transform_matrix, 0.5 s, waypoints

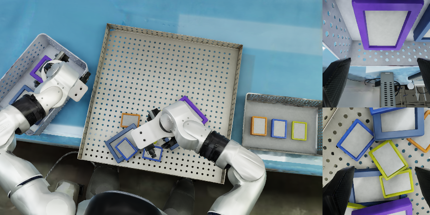R 237 2 59, -17 23 -96, 73 68 4, 72. L 318 321 95, 21 55 -81, -93 36 1, 78. Camera 135 -35 966, 19 5 -98, 25 -97 0
right matrix: -0.663 0.730 -0.165 0.237 0.694 0.682 0.231 0.002 0.282 0.039 -0.959 0.059; gripper: 0.072
left matrix: -0.301 -0.931 0.207 0.318 -0.754 0.365 0.546 0.321 -0.584 0.008 -0.812 0.095; gripper: 0.078

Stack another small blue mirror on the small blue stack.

right matrix: -0.782 0.560 -0.276 0.177 0.535 0.829 0.166 0.075 0.321 -0.017 -0.947 0.060
left matrix: -0.301 -0.931 0.207 0.318 -0.754 0.365 0.546 0.321 -0.584 0.009 -0.812 0.095
